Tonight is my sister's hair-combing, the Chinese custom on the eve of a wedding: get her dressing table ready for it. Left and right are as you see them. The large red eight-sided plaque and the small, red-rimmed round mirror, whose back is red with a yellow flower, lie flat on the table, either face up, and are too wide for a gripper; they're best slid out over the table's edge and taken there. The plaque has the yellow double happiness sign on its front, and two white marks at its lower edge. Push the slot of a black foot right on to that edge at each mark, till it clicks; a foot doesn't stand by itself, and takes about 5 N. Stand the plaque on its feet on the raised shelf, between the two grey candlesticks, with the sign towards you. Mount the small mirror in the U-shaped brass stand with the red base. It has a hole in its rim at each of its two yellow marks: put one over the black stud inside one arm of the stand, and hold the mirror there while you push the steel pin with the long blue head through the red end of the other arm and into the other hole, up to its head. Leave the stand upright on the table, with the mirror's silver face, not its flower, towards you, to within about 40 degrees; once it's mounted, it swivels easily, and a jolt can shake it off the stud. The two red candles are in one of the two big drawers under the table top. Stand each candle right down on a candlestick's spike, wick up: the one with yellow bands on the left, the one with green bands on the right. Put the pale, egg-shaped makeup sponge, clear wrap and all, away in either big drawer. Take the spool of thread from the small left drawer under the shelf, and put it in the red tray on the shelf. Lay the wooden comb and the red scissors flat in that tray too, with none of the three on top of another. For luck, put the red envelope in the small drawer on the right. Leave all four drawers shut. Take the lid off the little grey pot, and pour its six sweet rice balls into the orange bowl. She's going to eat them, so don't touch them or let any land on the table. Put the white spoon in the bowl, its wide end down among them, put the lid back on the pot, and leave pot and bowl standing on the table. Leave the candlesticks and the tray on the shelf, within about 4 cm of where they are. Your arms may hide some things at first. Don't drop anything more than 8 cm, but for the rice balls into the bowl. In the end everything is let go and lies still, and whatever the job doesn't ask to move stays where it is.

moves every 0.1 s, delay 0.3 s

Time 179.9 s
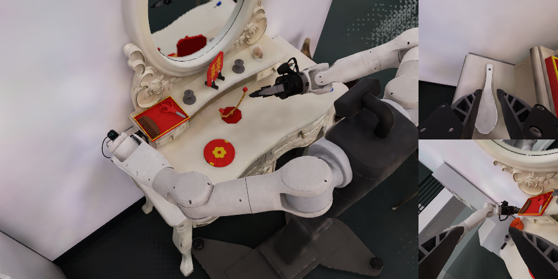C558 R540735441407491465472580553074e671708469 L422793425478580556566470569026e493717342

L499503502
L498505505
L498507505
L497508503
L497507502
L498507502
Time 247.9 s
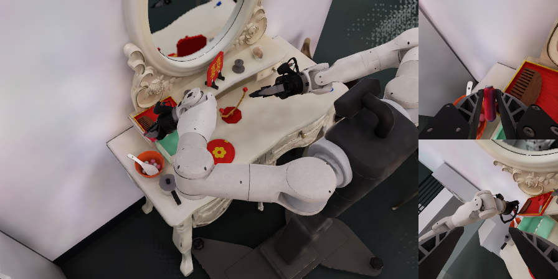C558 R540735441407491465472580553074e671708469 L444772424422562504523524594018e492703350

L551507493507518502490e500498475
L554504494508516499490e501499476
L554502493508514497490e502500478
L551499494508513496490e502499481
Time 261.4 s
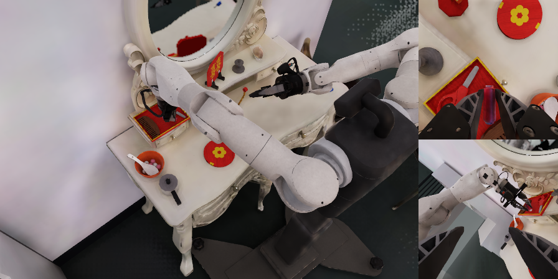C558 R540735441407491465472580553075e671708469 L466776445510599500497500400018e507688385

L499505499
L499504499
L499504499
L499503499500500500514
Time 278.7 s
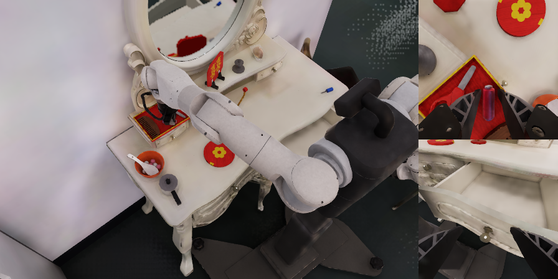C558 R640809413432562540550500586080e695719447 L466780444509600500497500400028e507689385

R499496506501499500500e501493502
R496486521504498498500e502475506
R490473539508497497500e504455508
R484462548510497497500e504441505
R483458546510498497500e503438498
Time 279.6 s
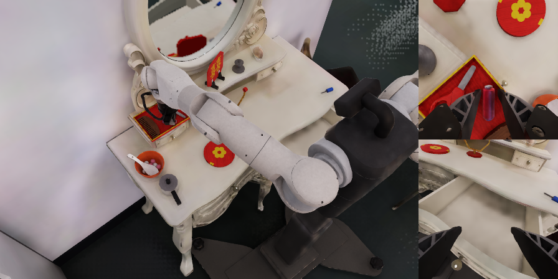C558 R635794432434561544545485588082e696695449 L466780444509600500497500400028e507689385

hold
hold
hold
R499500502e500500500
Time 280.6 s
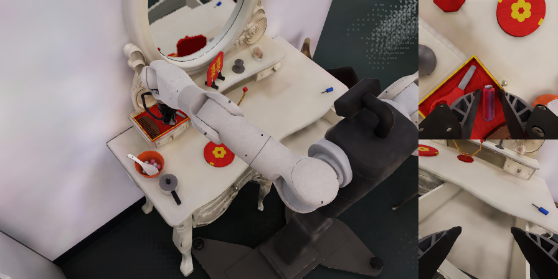C558 R632791441437559550548479585082e697689447 L466780444509600500497500400028e507689385

R481502557508510502500e498518505
R480500561508512502500e496519506
R477495564508513503500e494520508
R474490565507514505500e493520509
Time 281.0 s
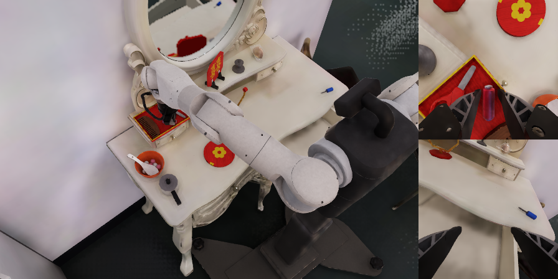C558 R628794459444554563558472576082e697695449 L466780444509600500497500400028e507689385

R472484565505515506500e491519510
R470480562504515507500e489517511
R467474560503514508500e487516513
R465471555501514509500e485513514
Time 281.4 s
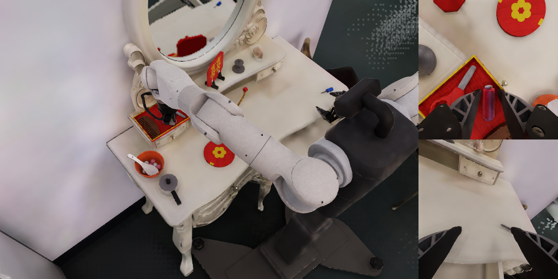C558 R620793483457547577573469560082e694702452 L466780444509600500497500400028e507689385

R464465551499513510500e484511514
R462462544498511511500e483508514
R462460538497510511500e483507514
R462460531496508511500e482505514
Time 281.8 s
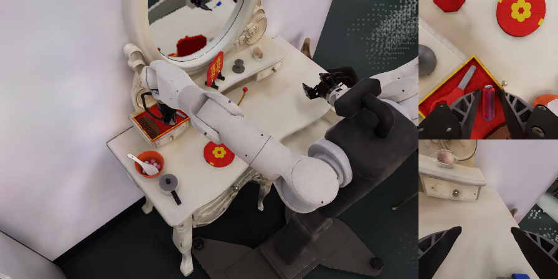C558 R608785505470544585587477543082e689709457 L466780444509600500497500400028e507689385

R463458525495506512500e483502513
R465459519495504511500e484500512
R466460514495503510500e484500511
R470463510495502509500e485499510
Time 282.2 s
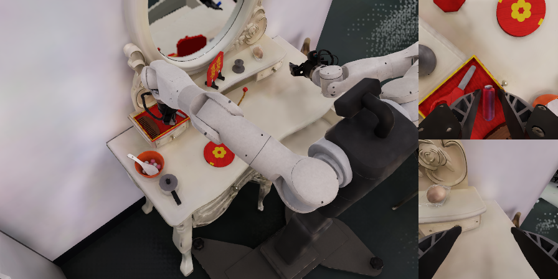C558 R593772518475547585594493532082e682711462 L466780444509600500497500400028e507689385

R474466507496501508500e488498508
R479472504497500507500e490498506
R484479502497500505500e493498504
R491487502498500503500e495499503
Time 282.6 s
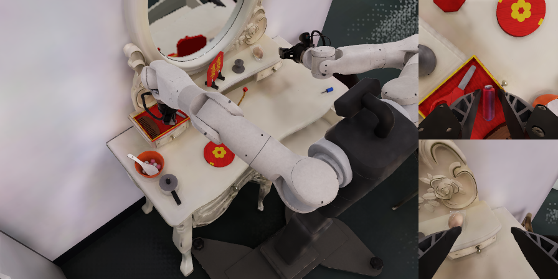C558 R581758522472551581596507529082e676711466 L466780444509600500497500400028e507689385

R496493502e498499501
R499498501
hold
hold
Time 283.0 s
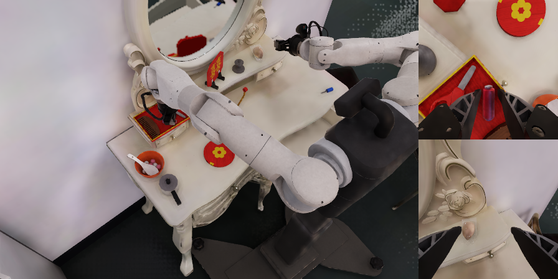C558 R575751523469552579595514528082e673710468 L466780444509600500497500400028e507689385

hold
R496505502498500499500e494501503
R485519506494498495500e481502509
R472531510489495490500e465501516
R464535511486493487500e453498518
R463527511487493487500e450493517
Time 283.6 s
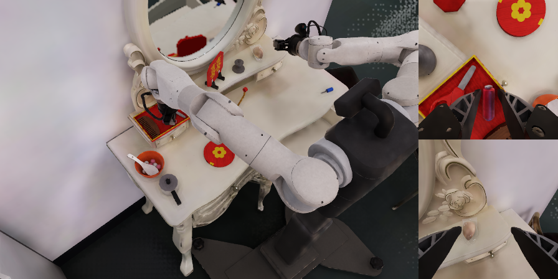C558 R574753523469555578595513529082e671710469 L466780444509600500497500400028e507689385

R469517510490494489500e455489512
R480507508495496493500e471491507
R493501505499499497500e488495502
R499500502
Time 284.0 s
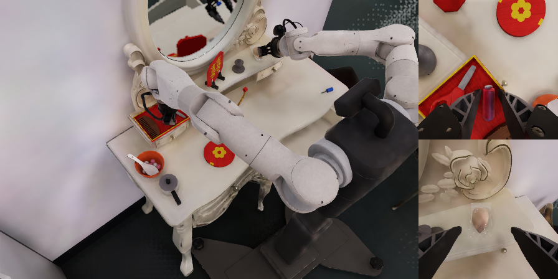C558 R560766525473574562593503537082e655710475 L466780444509600500497500400028e507689385

hold
hold
hold
hold
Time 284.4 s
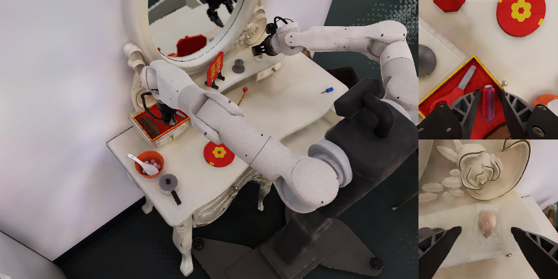C558 R556767527475576559592500539082e648707476 L466780444509600500497500400028e507689385

R500505504
R498509507
R499512508
R499511506
R499510506
R498509505
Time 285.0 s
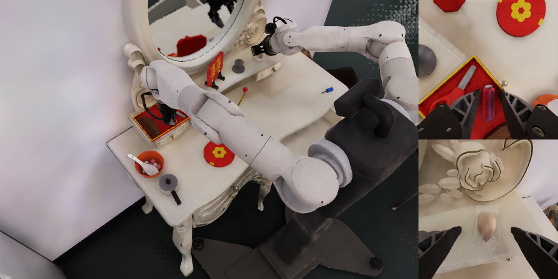C558 R556769529475576560592500539082e648708476 L466780444509600500497500400028e507689385

R499508505
R500508504
R500507504
R499507503
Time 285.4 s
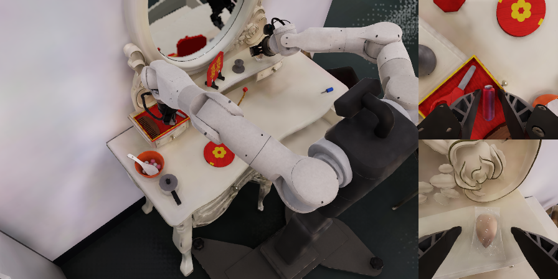C558 R555772531475576560592500539082e646709476 L466780444509600500497500400028e507689385

R499506503
R499506503
R500505503
R500505502
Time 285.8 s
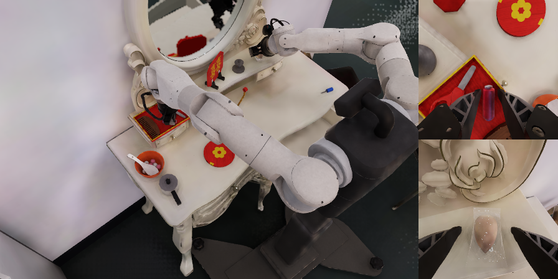C558 R554774533475576560592500539082e645710476 L466780444509600500497500400028e507689385

R499505502
R499505503
R499505503
R500506503
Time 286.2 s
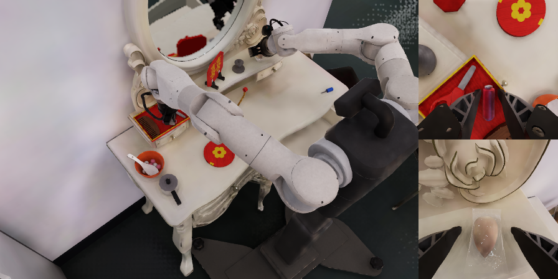C558 R554776534475576560592500539082e644710476 L466780444509600500497500400028e507689385

R499506502
R500506502
R500505502
R500503501500500500460
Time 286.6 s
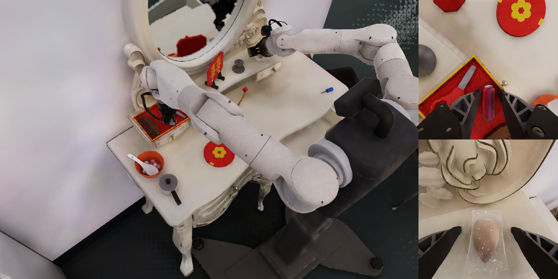C558 R553778535475576560592500539082e642711476 L466780444509600500497500400028e507689385

R500502500500500500460
R500501500500500500460
R500501500500500500460
R500501499500500500461
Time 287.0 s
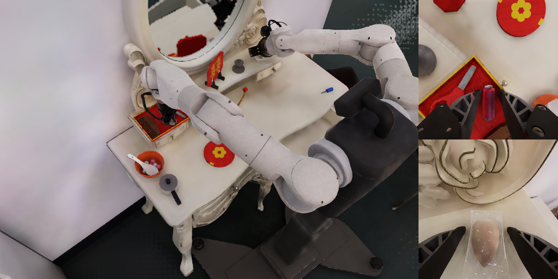C558 R553779536475576560592500539060e642711476 L466780444509600500497500400028e507689385

R500501499499500500463
R500501499499500500464
R500500500500500500464
hold
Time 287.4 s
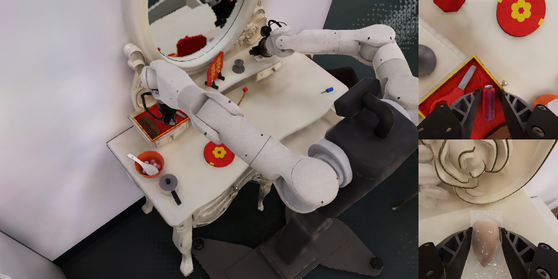C558 R553779536475576560592500538037e642711476 L466780444509600500497500400028e507689385

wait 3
R500480499
R500460499
R497465502
R497485502
hold
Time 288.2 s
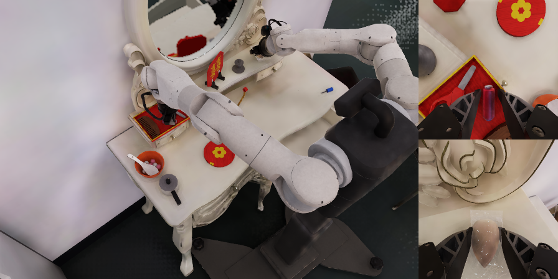C558 R554775535476577559592499538037e642710476 L466780444509600500497500400028e507689385

hold
R501499500501499500490e502499500
R504499499505496500490e509497500
R508499496509492499490e519495499
R511501488512488499490e527493497
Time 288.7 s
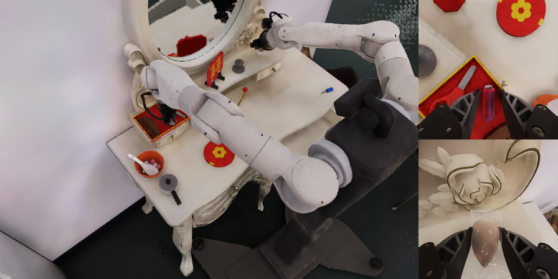C558 R553769536475576560592500539037e644708477 L466780444509600500497500400028e507689385

R510503478512484501490e533492495
R511507463511480501490e538492492
R510509449509478502490e540492489
R508510435505477504490e539493487
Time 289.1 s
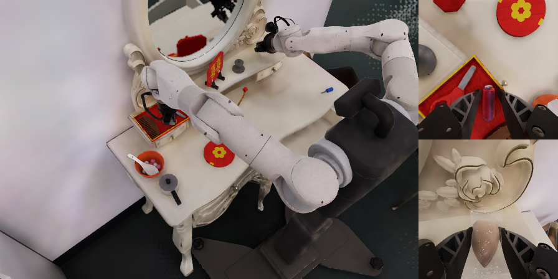C558 R556768534466567566586494550037e652706476 L466780444509600500497500400028e507689385

R506507426502478506490e538494485
R504503423500479508490e534496484
R503499427498482508490e529497485
R503496442497487506490e522498487
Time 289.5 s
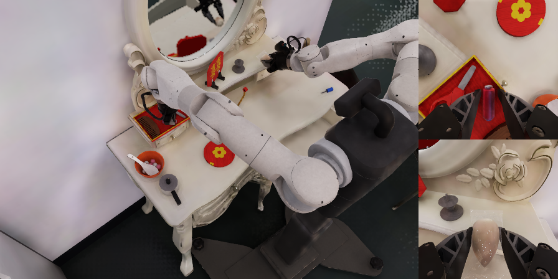C558 R559771513443557560568491573037e667703472 L466780444509600500497500400028e507689385

R501495464498492504490e513499492
R500497485499497502490e505500497
R500499497
hold
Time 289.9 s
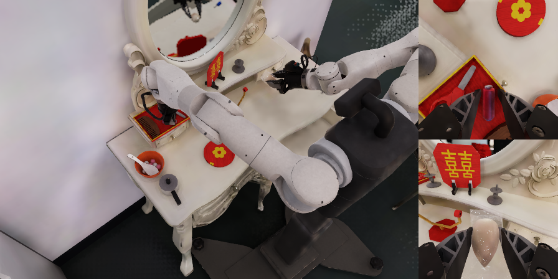C558 R560770487426551544550498587037e677702466 L466780444509600500497500400028e507689385

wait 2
R503511488498498500490e500502500
R511538456491494498490e499506500
R526566414482491494490e498510501
R540573384475489493490e497513501
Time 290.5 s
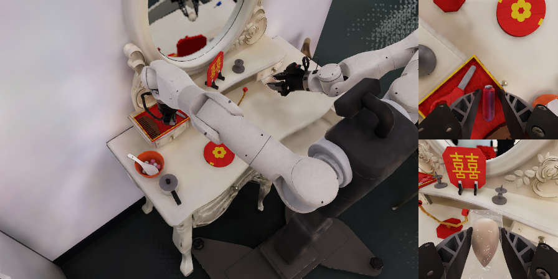C558 R560770484425550542548499588037e678702466 L466780444509600500497500400028e507689385

R548560375473489493490e498514500
R546540390475492494490e499512499
R532520425483495496490e499509500
R515508467493498498490e499504500
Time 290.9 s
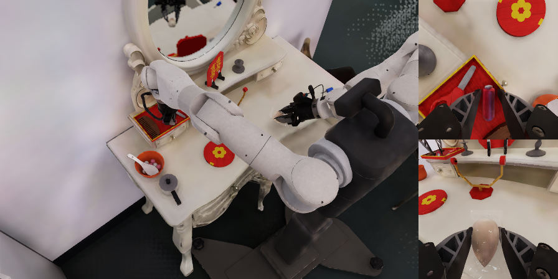C558 R571792451424562519538519591037e678706466 L466780444509600500497500400028e507689385

R504502491
hold
hold
hold
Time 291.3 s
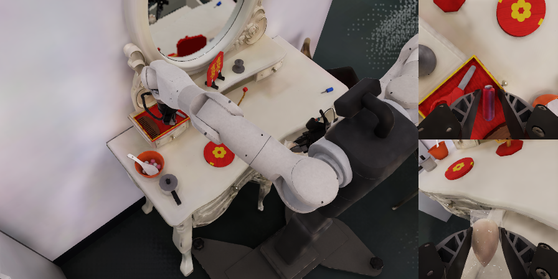C558 R582800426426567502534535588037e678709466 L466780444509600500497500400028e507689385

R504506502502499498490e497501502
R512520509508499493490e487504507
R520533519515499488490e474507513
R524536523519498487490e467509515
R522529524519497489490e469508513
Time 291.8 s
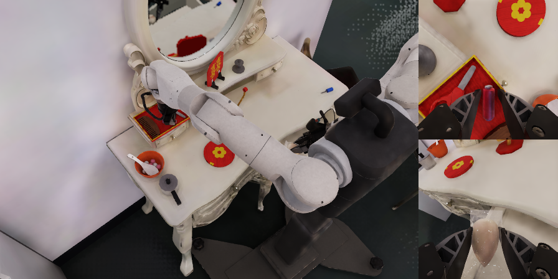C558 R583802427428569504534531589037e676709467 L466780444509600500497500400028e507689385

R515518517513498493490e478505508
R507508507505499497490e491502503
R502502502
hold
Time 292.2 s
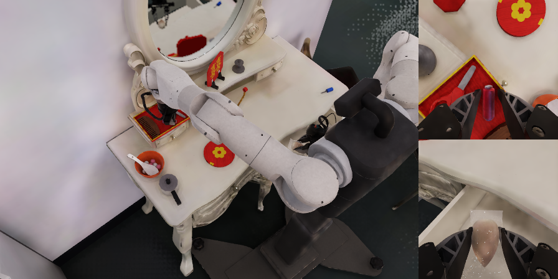C558 R591813436439576521535503594037e665712471 L466780444509600500497500400028e507689385

hold
hold
hold
R500507501
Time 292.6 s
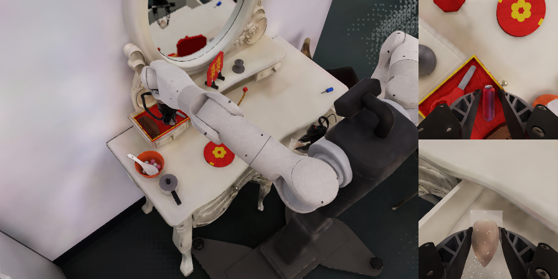C558 R592814437440577522535500594037e663713472 L466780444509600500497500400028e507689385

R500513500
R500515500
R500513500
R499511500
R499510499
R499510500
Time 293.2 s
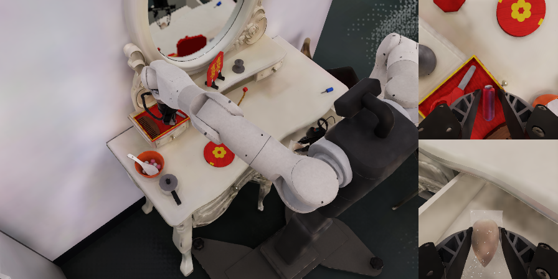C558 R592819437440577522535500594037e661715472 L466780444509600500497500400028e507689385

R500509500
R499508500
R499507499
R499505500
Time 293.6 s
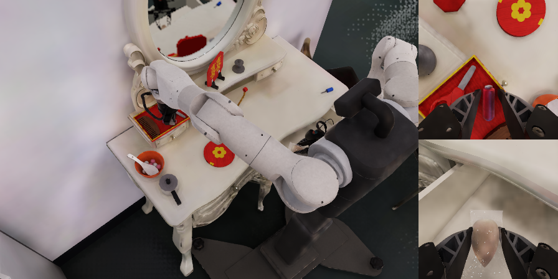C558 R592823437440577522535500594037e658718472 L466780444509600500497500400028e507689385

R499505500
R499505500
R499505499
R499505499
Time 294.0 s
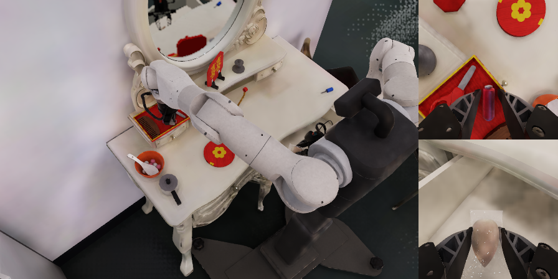C558 R592826437440577522535500594037e657720472 L466780444509600500497500400028e507689385

R499505500
R499505500
R499505500
R499505499
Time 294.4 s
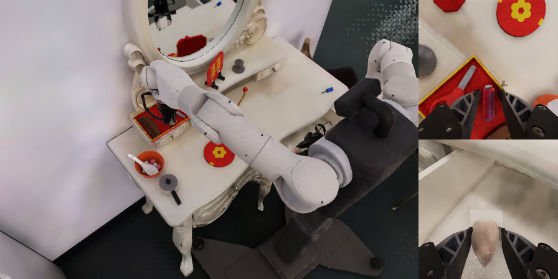C558 R592828437440577522535500594037e656721472 L466780444509600500497500400028e507689385

R499505500
R499505500
R498505500
R499503499
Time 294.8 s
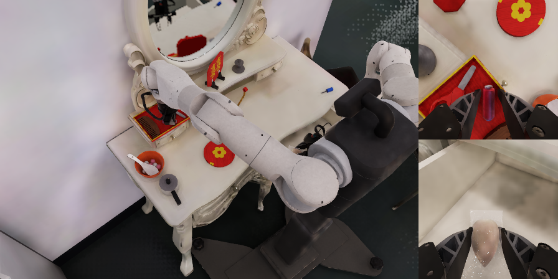C558 R592830437440577522535500594037e655723472 L466780444509600500497500400028e507689385

R499501499500500501539
R499500500500500501539
R499500500500500500534
R499500500500500500514
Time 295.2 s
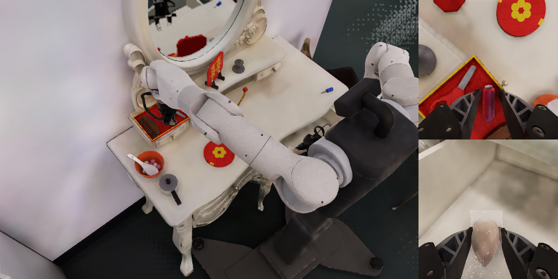C558 R592831437440577522535500594039e654724471 L466780444509600500497500400028e507689385

hold
hold
hold
hold
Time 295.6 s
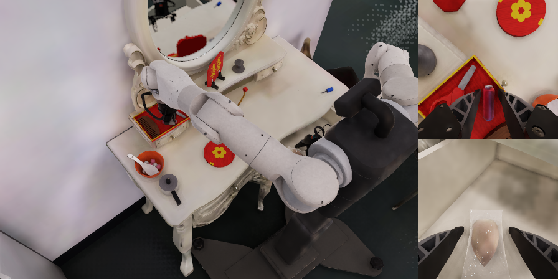C558 R592831437440577522535500594075e654724471 L466780444509600500497500400028e507689385

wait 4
L500481500
L500463500
L501461500501500500512
L503473497500500500512
L503488497500500499507
L501496499
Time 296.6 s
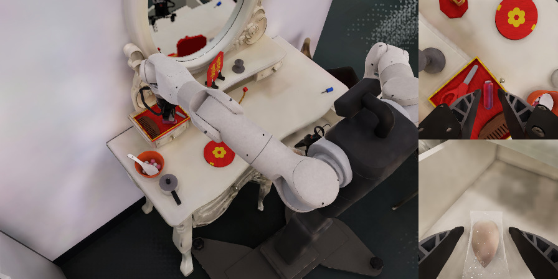C558 R592831437439576522535500594075e654724471 L466771444509600500497500400030e507685384

hold
hold
hold
hold
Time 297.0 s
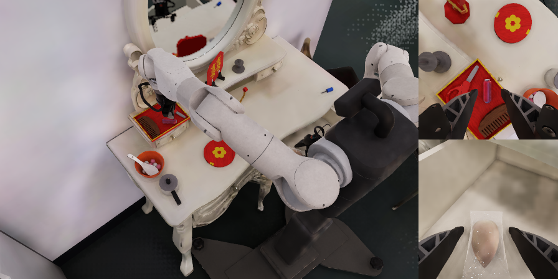C558 R592831437439576522535500594075e654724471 L466766443510600500497500400039e507680382

L502502499e500500500
L506508494499498498500e498500497
L510517485497496496500e495501494
L517525477496494493500e492501490
L525531470495493491500e491501486
L532534464493492489500e489501483
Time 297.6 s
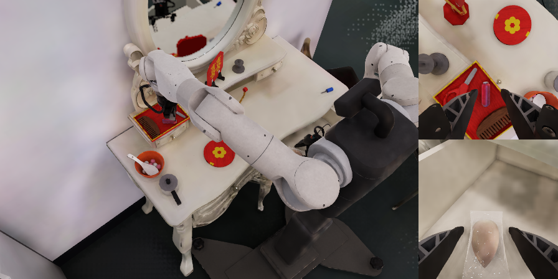C558 R592831437439576522535500594075e654724471 L468768441512599499499499400039e506680381

L541536459492491487500e488502481
L550536456492490486500e488502477
L558534451491490486500e488501474
L564528450491490486500e488501473
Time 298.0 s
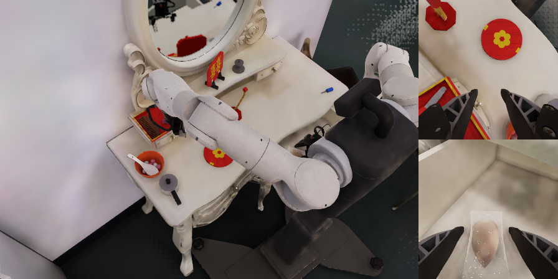C558 R592831437439576522535500594075e654724471 L476778431523597495508493401039e503680376

L571522449491491485500e489502472
L575515448490492485500e490503471
L578508449490493486500e491503472
L579500453491494486500e493503472
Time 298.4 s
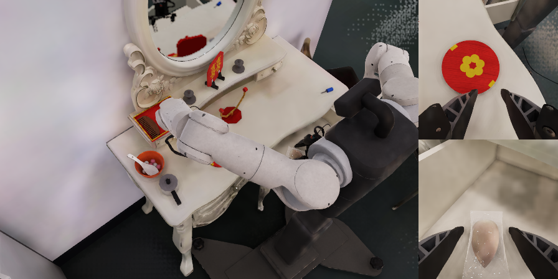C558 R592831437439576522535500594075e654724471 L502793410545589489521477405039e498681364

L578493455492495487500e494504472
L573487458492496488500e495504473
L568483461493498489500e497505476
L560481466494499490500e498504479
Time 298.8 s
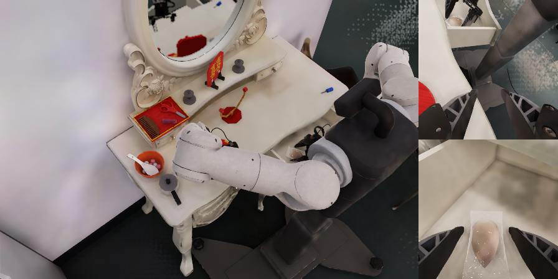C558 R592831437439576522535500594075e654724471 L533796391563576484525460412039e494683353

L551480471495499492500e499504482
L541482477497499494500e499503485
L530486483498500495500e500502489
L517492490498500497500e500502494
